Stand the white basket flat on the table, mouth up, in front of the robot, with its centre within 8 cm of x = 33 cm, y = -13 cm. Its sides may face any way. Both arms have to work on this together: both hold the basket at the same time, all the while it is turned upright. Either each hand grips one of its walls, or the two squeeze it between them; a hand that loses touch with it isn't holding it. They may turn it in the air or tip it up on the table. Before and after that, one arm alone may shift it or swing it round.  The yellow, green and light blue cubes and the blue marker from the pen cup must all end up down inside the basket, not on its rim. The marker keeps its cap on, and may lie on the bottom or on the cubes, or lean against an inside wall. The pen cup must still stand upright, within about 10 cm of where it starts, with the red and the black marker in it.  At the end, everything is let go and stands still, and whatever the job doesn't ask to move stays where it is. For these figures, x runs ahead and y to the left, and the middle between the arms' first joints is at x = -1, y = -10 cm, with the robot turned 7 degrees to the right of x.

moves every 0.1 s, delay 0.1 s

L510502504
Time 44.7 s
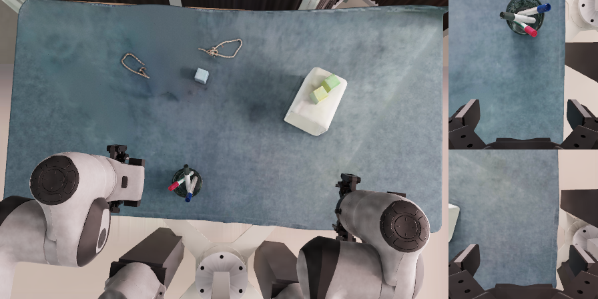C586 R567713233503600501491501400085e553631114 L443713248502600500491500400085e429630130

L520504509
L531506514500498499500
L533506516500496498500
L532505516501495497500
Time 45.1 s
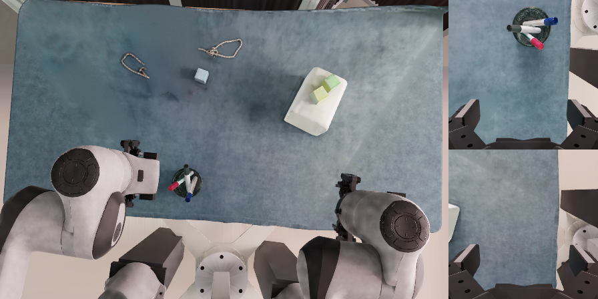C586 R567713233503600501491501400085e553631114 L452715252503600500493501400085e430628135

L533506515501495497500
L533507515501495497473
L533507515500495497473
L533505516500495497477
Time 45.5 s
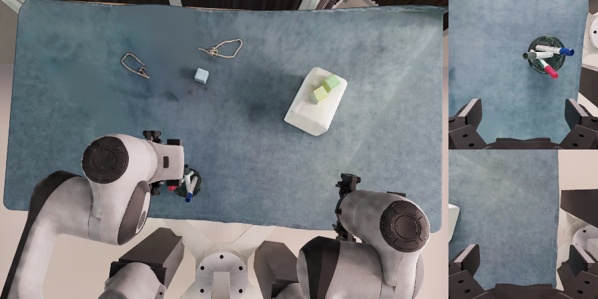C586 R567713233503600501491501400085e553631114 L465717258507600502500502400077e432625144

L533505515500495497485
L533506515501495497494
L533507515501495497500
L533506515501495497500
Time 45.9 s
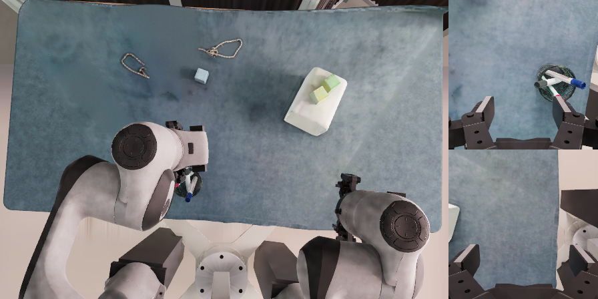C586 R567713233503600501491501400085e553631114 L478719264511599503508503400058e434623153

L533506515500495497500
L533506515500495497500
L533506516500495497500
L534506516501495497500
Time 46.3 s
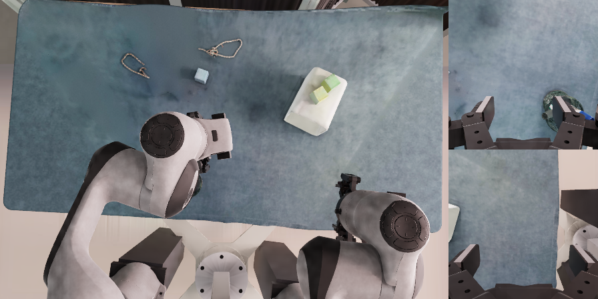C586 R567713233503600501491501400085e553631114 L491722270514599505515503401058e437622162

L533506515501495497500
L533506514501495497500
L533506515500495497500
L533506516500495497500
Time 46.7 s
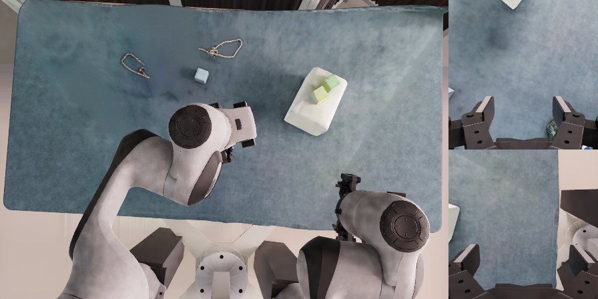C586 R567713233503600501491501400085e553631114 L504724276518598507522503403058e441622172

L533507516501495497500
L533507515501495497500
L533506514501495498500
L532506516500495498500
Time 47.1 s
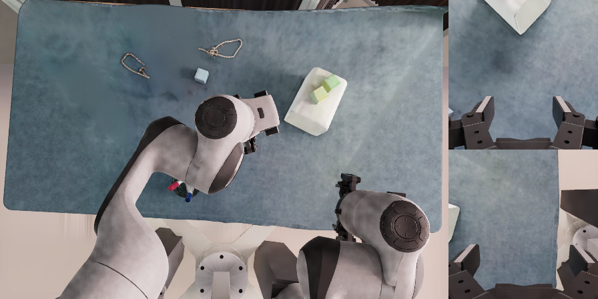C586 R567713233503600501491501400085e553631114 L518727282522597510530503405058e445624182

L532506517501495498500
L533507516501495497500
L533506515501495497500
L533506515500495497500
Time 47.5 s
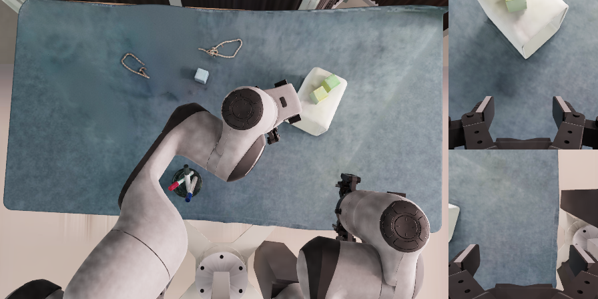C586 R567713233503600501491501400085e553631114 L531729288525596512537502407058e449628192

L532506516501495498500
L533507516501495498500
L533507515501495498500
L532507516501495497500
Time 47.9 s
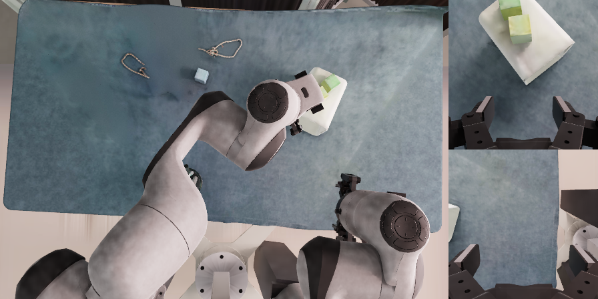C586 R567713233503600501491501400085e553631114 L544732294528595515544502410058e454633201

L530507516501495497500
L519505510500497499500
L515505508500497499500
L514504508500497499500
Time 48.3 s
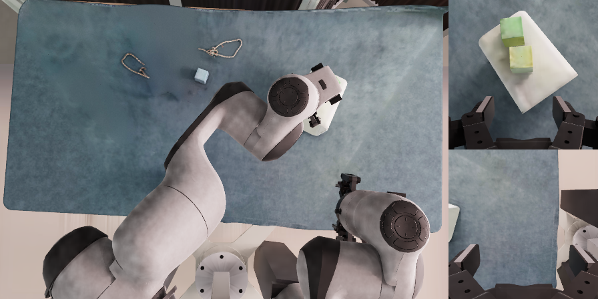C586 R567713233503600501491501400085e553631114 L554734299530594517549500413058e460638207

L517506508501498499500
L515507507501498499500
L507503505
L504504503
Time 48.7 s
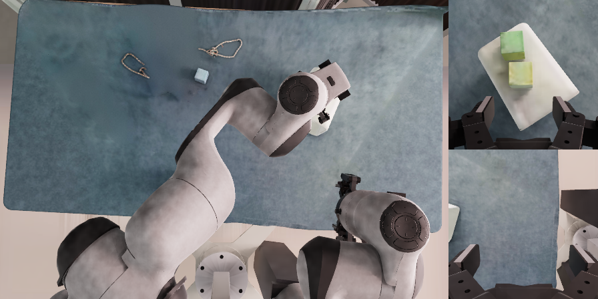C586 R567713233503600501491501400085e553631114 L560736301531593519552500414058e463642210

L504505503500499500500
L506507503
L506506504500498499500
L505505504
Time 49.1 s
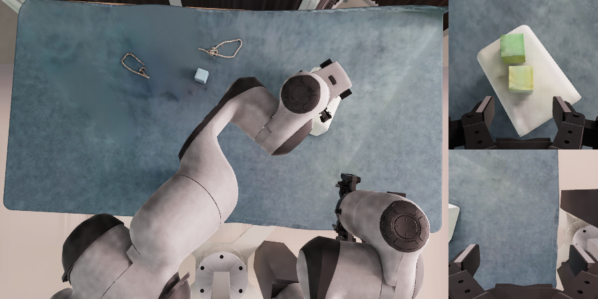C586 R567713233503600501491501400085e553631114 L562738302531593519553500415058e464643211

L505506503
L504505502
L503502501
hold
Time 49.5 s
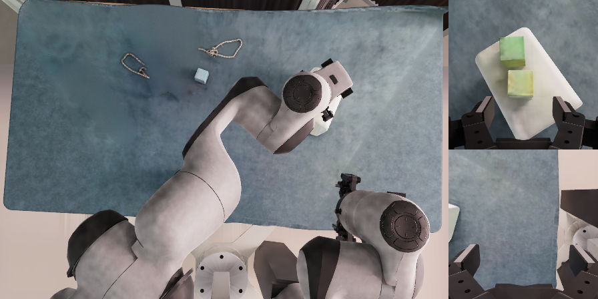C586 R567713233503600501491501400085e553631114 L563740303532593519553499416058e465645212

hold
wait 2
L503511503501499500500
L507521506
L510528508
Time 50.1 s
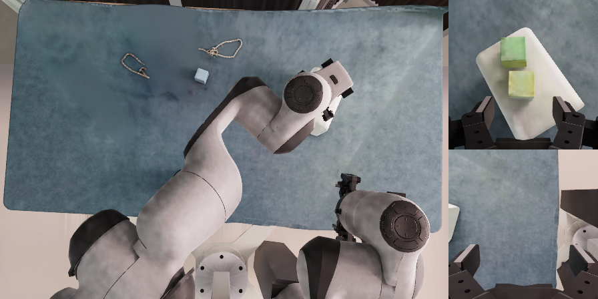C586 R567713233503600501491501400085e553631114 L564742304531593520554500416058e466646213

L510527508
L508520507
L508519506
L507513505
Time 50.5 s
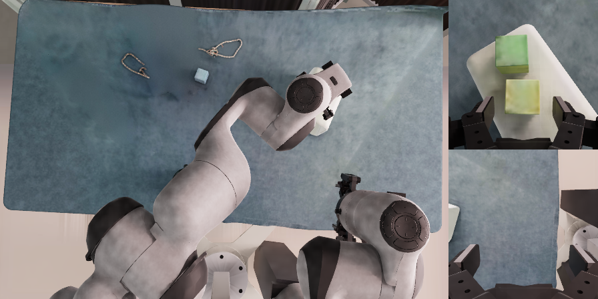C586 R567713233503600501491501400085e553631114 L567753306531593520554500416058e470652217

L504508504
L502502502500499500460
L501501501500499500460
L501501501500500500460
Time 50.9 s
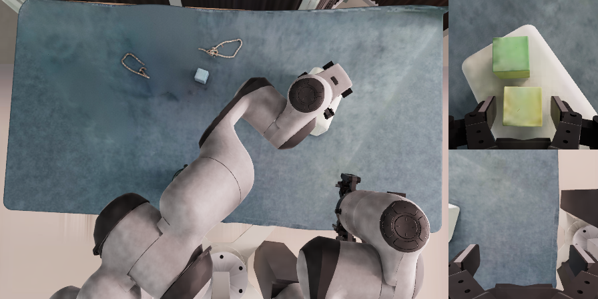C586 R567713233503600501491501400085e553631114 L568756307531593520555500416050e472655219

L500500501500500500460
L500500501500500500463
L500500500500500500468
L493488501500502500468
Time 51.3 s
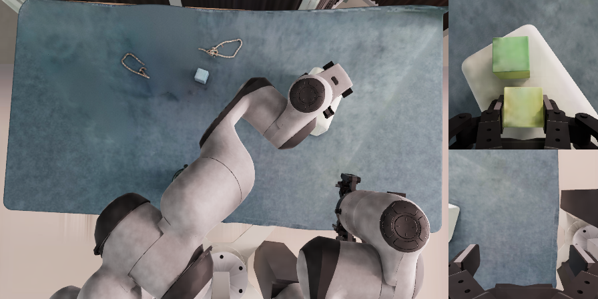C586 R567713233503600501491501400085e553631114 L568756307531593520555500416032e471654219

L486476502500504500468
R502503510500501500500 L473477502499506500490
R503506520500502501500 L466489501499507500490
R505509531500506502500 L464502501499508499490
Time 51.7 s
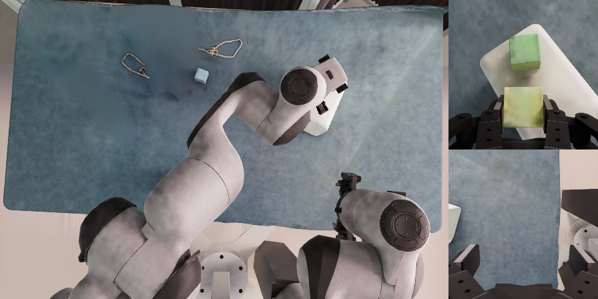C586 R567714235503600502490502401085e553630116 L561748309531593519550501413032e466650217

R505510534501509502500 L465501502500508498490
R506508534502509502473 L468505501500507499490
R504509532501509503473 L471513501500507499490
R505509533501509503476 L479526500500507499490
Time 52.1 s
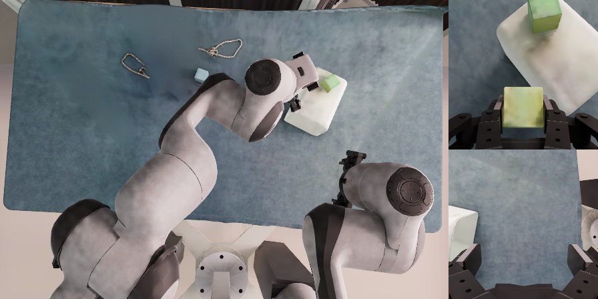C586 R569718248500600503478503403077e555624131 L546751310533593515540500408032e458646218

R505509534501509503485 L483530501500507499490
R505509534501510502495 L486532501500508499490
R505509533501510503500 L489531501500508499490
R505509534501509503500 L490532501500507499490
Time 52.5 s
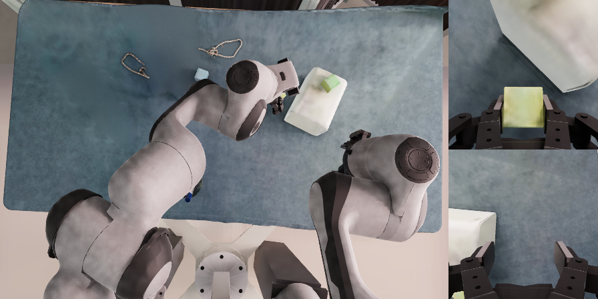C586 R571722261497600505464503407058e557622145 L539763310535593511529500404032e455650223

R505510534501509503500 L491533501500507499490
R505509534501510502500 L493534501500507499490
R505510534501510502500 L491534502500507499490
R505509533501509503500 L494529502500505499490
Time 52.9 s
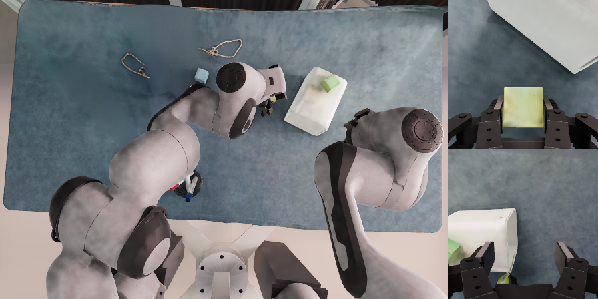C586 R574726275494600507451503413058e559622159 L535778310536593507519500402032e453657230

R505509534501509503500 L498524501
R505509534501509503500 L500515501
R504510534501509502500 L501510500
R505510533501510502500 L500504501501501500526
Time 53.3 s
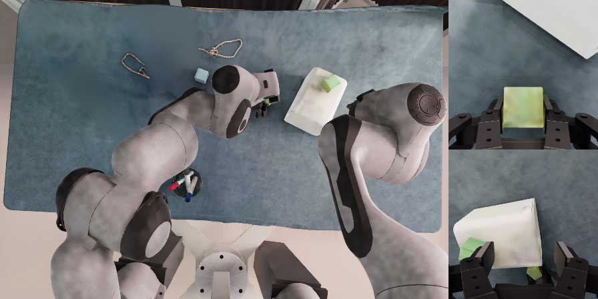C586 R576730288491599510440503420058e561625172 L533787310537593505516499401032e452663234

R505510534502510503500 L501502501500501500526
R505510534502509503500 L501501501500500500526
R505511533501509503500 L500501500500500500518
R503507520500505501500 L500500500500500500510
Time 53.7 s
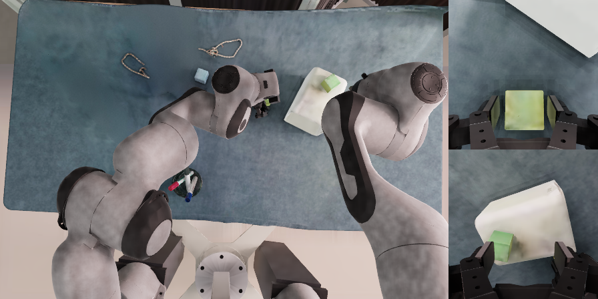C586 R578734301489599513429502430058e563629183 L533788311537593505516499401052e452663234

R502506517500504501500 L500489500
R501506516501506502500 L500480500
R502509520501506502500 L500476499
R501508514500503501500 L499486497
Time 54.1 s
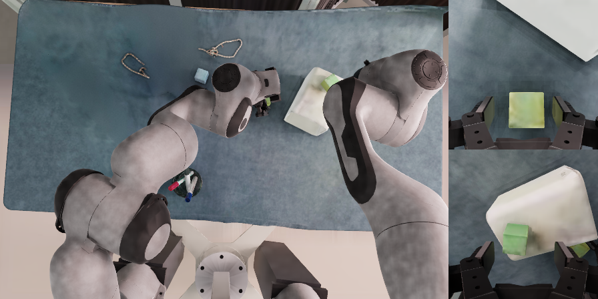C586 R579737309488598515423501436058e564632190 L534783311537593506516500401058e452661233

R500505507500502500500 L499492498
R499503504500502500500 L500492498
R500507504500502501500 L501488499
R500507505501502501500 L500490498
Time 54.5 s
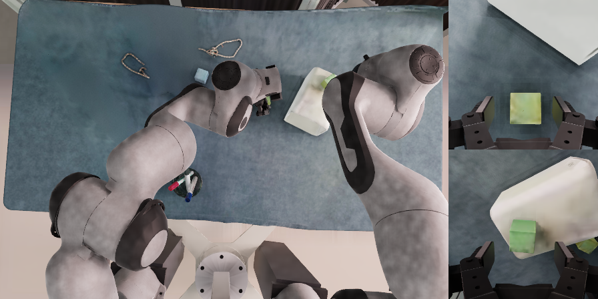C586 R579739312488598516421500438058e565634193 L534778311537593506516500401058e451658231

R500505505 L499493499
R499504503500502500500 L499493499
R499505503 L500492499
R499505504 L500493498
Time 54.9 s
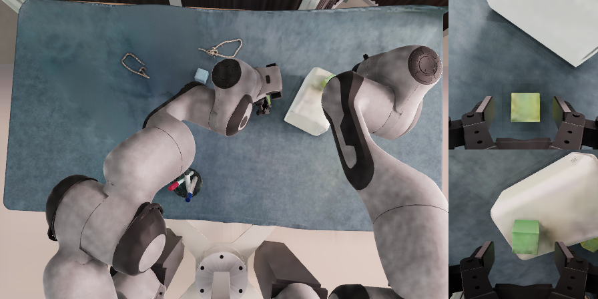C586 R579741313488598516420500441058e565635194 L533775311537593506516500401058e451656230

R500502503 L500497498
hold
hold
hold
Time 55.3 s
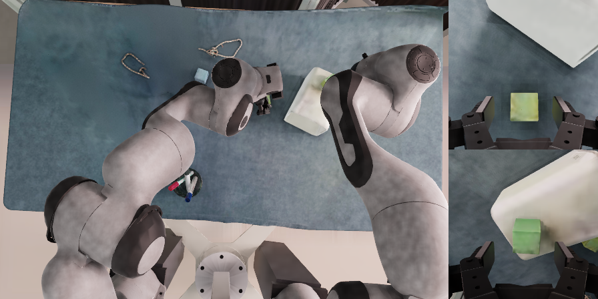C586 R579742314488598517419500441058e565636196 L533774311537593505516500401058e451655229

hold
R498511502
R497521503
R495528505
R495526506
R495520505
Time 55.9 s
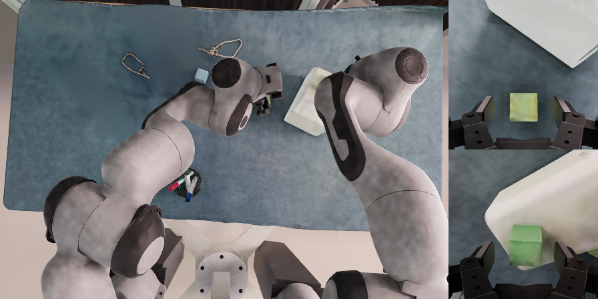C586 R578750315488598516419500441058e565638199 L533774311537593505516499401058e451655229

R495519505
R497514504
R497509503
R499502502501501501460
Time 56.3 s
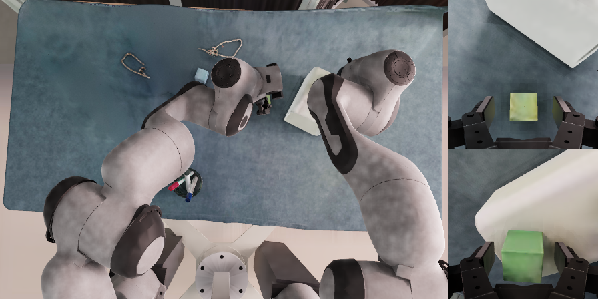C586 R576757316488598516419500441058e565641203 L533774311537593505516499401058e451655229

R499501501501501501460
R499501501500500500460
R499501500500500500460
R500501501500500500464
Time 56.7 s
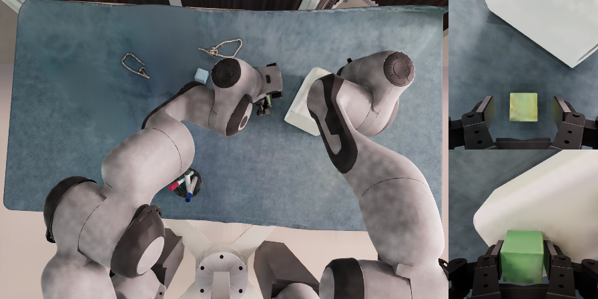C586 R576757316488598517419500441035e565641203 L533774311537593505516499401058e451655229

R501501500500500500467
R503489495500499500467
R506476489500498500467
R512476477500496500490
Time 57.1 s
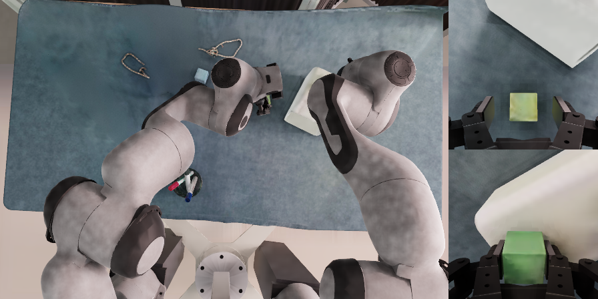C586 R577755316488598517419500441033e565640202 L533774311537593505516499401058e451655229

R515486468500495500490
R516499468500496500490
R515499470500496501490
R514496470500495501490
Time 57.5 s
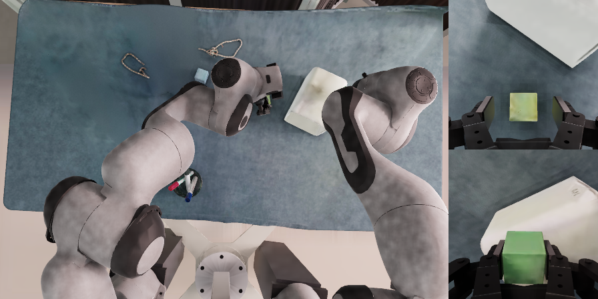C586 R583750304487598516423500436033e567634193 L533774311537593505516499401058e451655229

R515498469500495501490
R513507472501496500490
R510515476501496500490
R508525481500496500490
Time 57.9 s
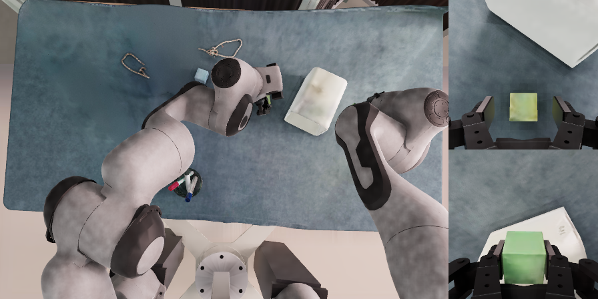C586 R589752293486598515428500431033e568631187 L533774311537593505516499401058e451655229

R507529486500496500490
R503532495501496500490
R501534497501496500490
R500533499501495501490
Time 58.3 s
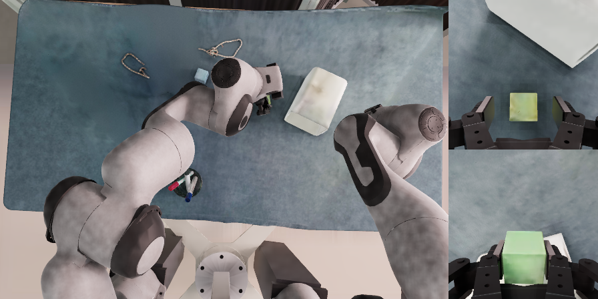C586 R592764287485598514432500427033e570633190 L533774311537593505516499401058e451655229

R500532500500495501490
R500532502500496501490
R499533503500496500490
R499529502
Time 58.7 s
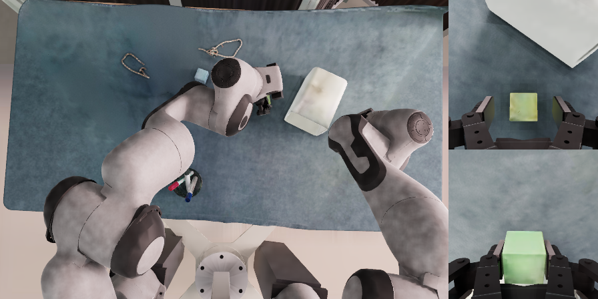C586 R592778287484598512437499422033e573639198 L533774311537593505516499401058e451655229

R500524501
R500515502
R500509502
R499504502501499500525 L504499501503504499500
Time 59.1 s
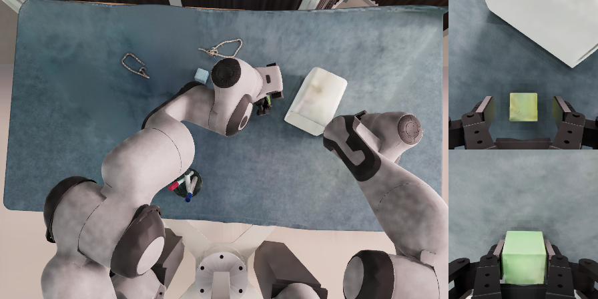C586 R592787287484598512438499422033e575644204 L533774311537593505516499401058e450655229

R499501501501499500525 L508498503506507498500
R499500500500500500525 L510498504508510496506
R500500500500500500518 L510500503509513495506
R500487500499500503509 L510500503510514494500
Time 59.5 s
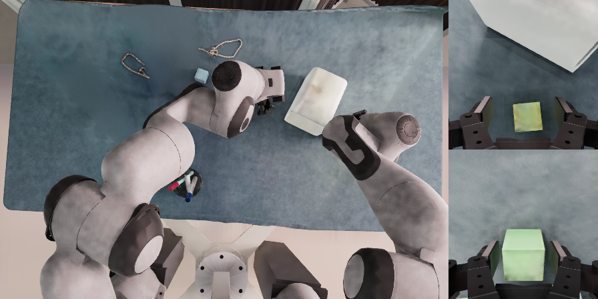C586 R592788287484598513439500421053e575644204 L537773311541591508503508400062e449656230

R499474500498499505500 L510500503510513495500
R500468501494497511460 L511501502510513495500
R500474502492496516460 L511501503510513495500
R504484507490495518460 L511502503509513494500
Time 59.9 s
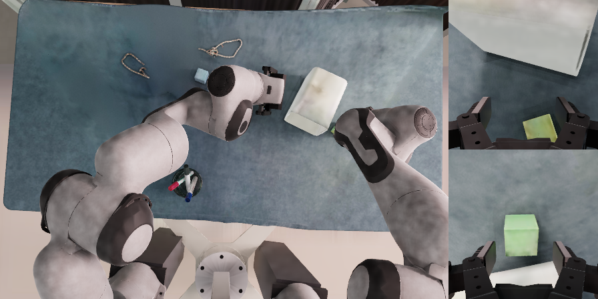C586 R591779287474596507441489420050e577642200 L541772312550586512484522404063e445660233

R505487510492496516460 L510503502508512495500
R501490508495497510464 L507502501506508497500
R497493507495497509473 L506503501506507497500
R495495505494497511483 L507503500506508497500
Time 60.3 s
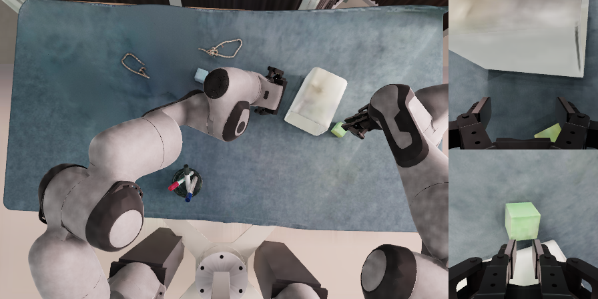C586 R593774289455589495449470419012e583647204 L544773313556582513472534410063e440665237

R497495508494497512492 L506504501506508496500
R501496506497499506500 L503503502504504498500
R496499502498499504500 L504501501503503498500
R492501501497499505500 L505502499503505498500
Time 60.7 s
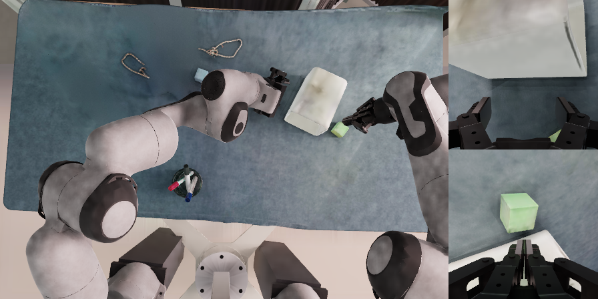C586 R592773291445583488456459420001e588653208 L546774313560579513465541416063e438669239

R492504501496498507499 L504504500504505498500
R496504502497498506499 L502504502503504498500
R498500501498499503499 L502501501
R499497500 L503500500
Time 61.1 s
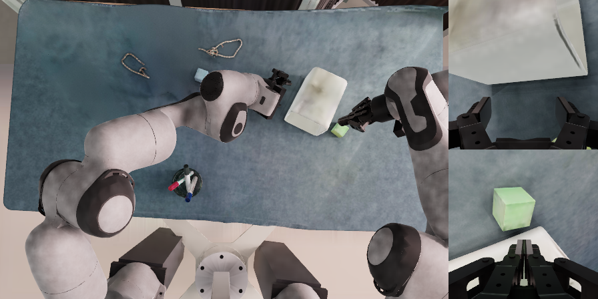C586 R589774291439578483461453421001e589657210 L547775313563577513461545420063e436671241

R499498500
hold
hold
hold
hold
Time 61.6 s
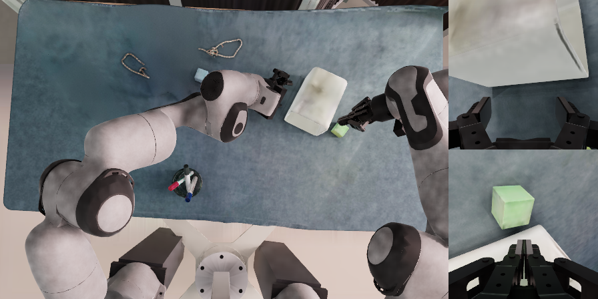C586 R589774292439577483461452421001e590658210 L547775313563576512461545420063e436672241

hold
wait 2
R493499504 L509499496
R485498508 L518498491
R485499508 L518498492
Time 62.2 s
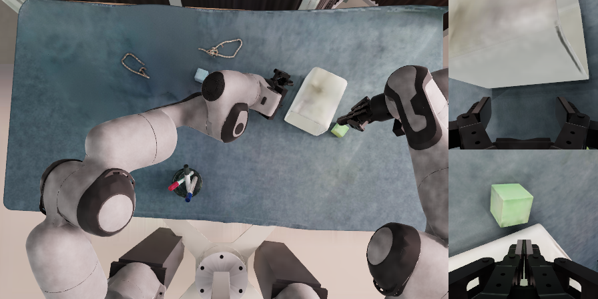C586 R587774292439577483461452421001e589658210 L549775312563576512461545420063e437672241

R491500506 L510499496
R497500503 L502500500
R495500503501501501499 L504500497
R493500504 L507499495500501499500
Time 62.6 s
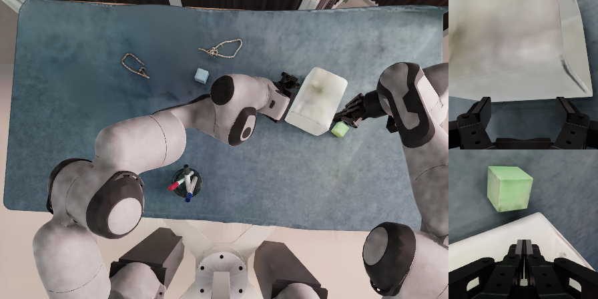C586 R584773294439578483461452421001e588657211 L553775310563577512461545420063e440672240

R491500504501501502499 L508499494
R488499505 L510498492
R486499506501501503499 L513498490499501498500
R484493503 L510492488497501499500
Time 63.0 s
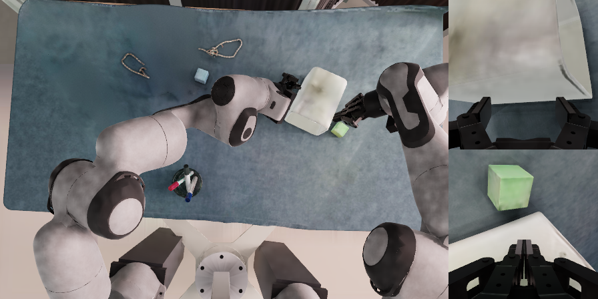C586 R584773294439578483461452421001e587657210 L554775310563577512460546420063e440671240

R482486501 L507485485495501501500
R476479495500500502499 L501477478490501503500
R473476491 L498473474488500505500
R469481486500500500499 L494478469485500506500
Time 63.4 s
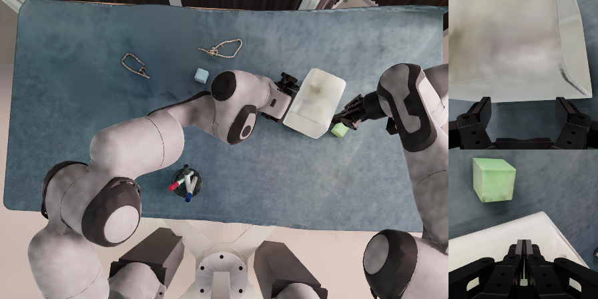C586 R581768291439577482461452421001e586652208 L551770307559580506459537417064e440666238

R468486484 L493482468484500507500
R466489483500499501499 L491485468483500506500
R466489484 L491484469484500506500
R467489484501500501499 L492484469484500506500
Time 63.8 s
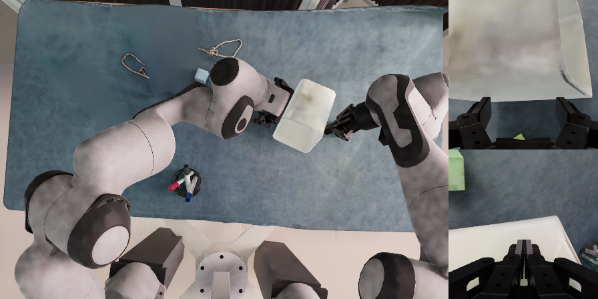C586 R573762282441578480462452421001e580643201 L542765297549586489457513411064e438657232

R467490482501500500499 L492484469483500507500
R467490482 L492486470483500507500
R466491484500500501499 L492488471483499506500
R466494483 L492490471483499506500
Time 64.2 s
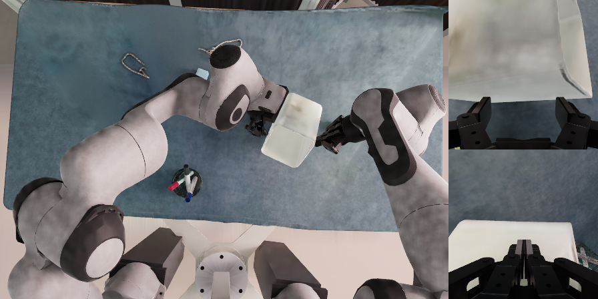C586 R565758273443579479463452420001e575636193 L533761287538587469457487411064e436652229

R466494483500500501499 L492491471483499506500
R466495483 L492491472483499506500
R466495483501500501499 L492492472483499506500
R466497483501500501499 L492495472483499506500
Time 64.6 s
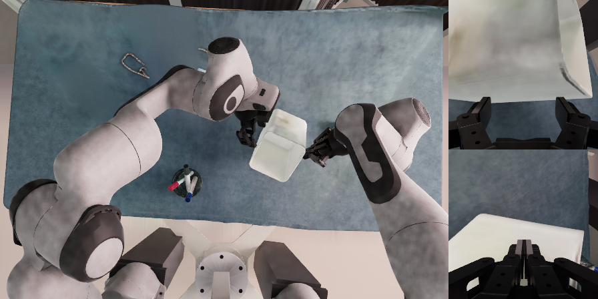C586 R556757264444580478463452420001e570631187 L524759277527582449461461416064e436652229

R466499483500500500499 L492497473482499506500
R467500483 L492498473482499506500
R467500483501500501499 L492499473483499506500
R467501483 L492499473483499506500
